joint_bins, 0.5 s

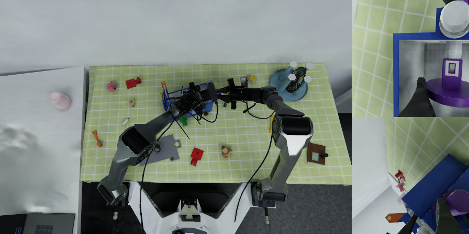R joints -2 121 -68 80 58 -6, 429 -142 80, 28 82 -50, -68 -19 -70, 20. L joints -45 124 -101 15 45 22, 406 -52 83, 41 -16 -90, -89 -27 -36, 55. Camera -4 -1 999, 33 5 -94, 0 -100 -6

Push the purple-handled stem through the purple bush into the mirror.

129 128 127 128 129 128 80 128 128 127 129 128 128 177
